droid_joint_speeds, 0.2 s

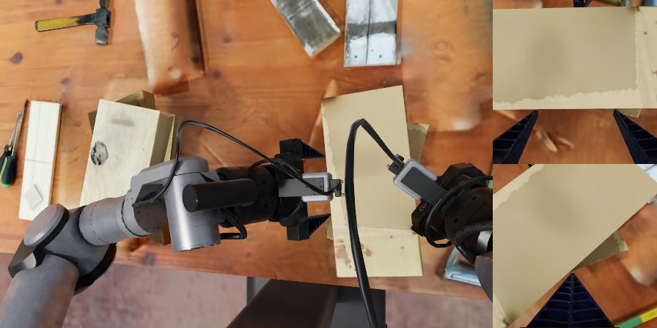R joints 4 -52 -10 -124 -70 82 -126, 297 -285 75, 28 41 -87, 82 -57 -1, 0. L joints -49 22 -52 -108 50 74 98, 287 -128 75, 5 -58 -81, -100 -10 1, 103. Camera 322 -210 804, 0 30 -95, 1 -95 -30

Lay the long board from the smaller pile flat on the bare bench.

[0.01, 0.02, 0.00, -0.02, -0.03, -0.01, -0.05, 1.00, 0.01, -0.03, -0.01, -0.03, -0.07, -0.01, -0.06, 0.00]
